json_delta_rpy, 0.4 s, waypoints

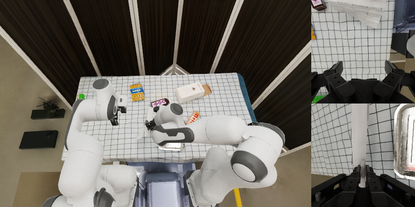R 299 58 187, 6 43 -90, -15 -89 -43, 10. L 332 244 306, -1 -1 -100, -100 1 1, 85. Camera -118 13 1253, 49 1 -87, -3 -100 -2

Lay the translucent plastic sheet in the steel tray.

{"right": {"position": {"x": -22.6, "y": -81.4, "z": 2.0}, "rotation": {"roll": 3.6, "pitch": -1.0, "yaw": 4.2}, "grip": 0.00}}
